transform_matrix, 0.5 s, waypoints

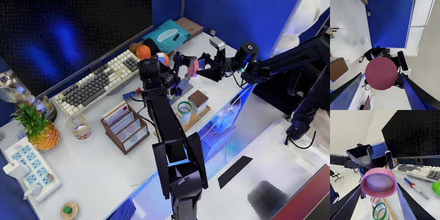R 372 -48 250, 43 89 14, 87 -37 -32, 70. L 374 -29 255, 7 -99 -16, 1 -16 99, 87. Camera 18 368 766, 44 -35 -83, -62 -78 0
right matrix: 0.240 0.871 0.428 0.372 -0.257 -0.368 0.894 -0.048 0.936 -0.325 0.136 0.250; gripper: 0.070
left matrix: 0.998 0.009 0.067 0.374 0.067 -0.155 -0.986 -0.029 0.002 0.988 -0.155 0.255; gripper: 0.087

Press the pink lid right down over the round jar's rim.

right matrix: 0.240 0.871 0.429 0.372 -0.257 -0.369 0.893 -0.048 0.936 -0.325 0.135 0.250; gripper: 0.029
left matrix: 0.997 0.010 0.075 0.378 0.075 -0.161 -0.984 -0.035 0.002 0.987 -0.161 0.254; gripper: 0.047
